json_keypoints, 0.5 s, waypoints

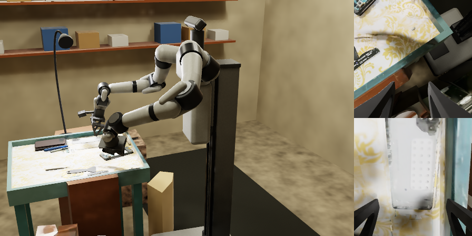R 483 -391 46, 25 1 -97, 5 -100 0, 79. L 404 116 140, -27 -49 -83, -87 49 0, 40. Base. Camera 511 1543 812, -23 -91 -34, -97 25 0
{"right": {"points": [452.4, -392.7, 162.1, 480.1, -341.8, 46.0, 485.3, -440.4, 46.0]}, "left": {"points": [436.7, 174.9, 239.2, 377.8, 130.3, 140.0, 430.0, 101.0, 140.2]}, "base": [0.0, 0.0, 0.000]}

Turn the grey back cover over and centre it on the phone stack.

{"right": {"points": [454.3, -388.0, 128.0, 481.8, -338.7, 12.0, 487.7, -433.4, 11.9]}, "left": {"points": [436.4, 174.9, 239.2, 377.5, 130.4, 139.9, 430.2, 100.9, 140.2]}}
